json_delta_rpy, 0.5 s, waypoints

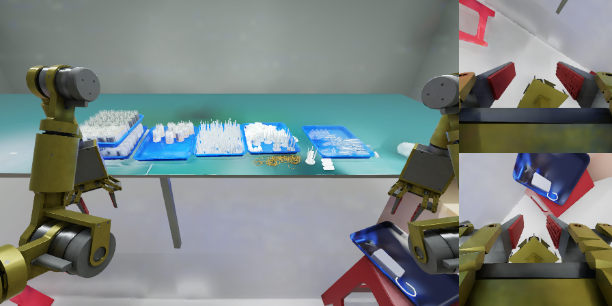R 493 -493 76, -1 -1 -100, -70 -71 2, 37. L 497 363 90, 1 0 -100, 48 -88 0, 64. Base. Camera 54 0 543, 85 0 -52, 0 -100 0

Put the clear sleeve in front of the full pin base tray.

{"right": {"position": {"x": 45.5, "y": -34.2, "z": 67.2}, "rotation": {"roll": 0.4, "pitch": -0.9, "yaw": -21.7}, "grip": 0.46}, "left": {"position": {"x": 37.3, "y": -33.1, "z": 69.4}, "rotation": {"roll": 0.1, "pitch": -0.1, "yaw": -6.4}, "grip": 0.80}, "base": {"forward": 0.1, "left": 0.0, "turn_left": 0.0}}
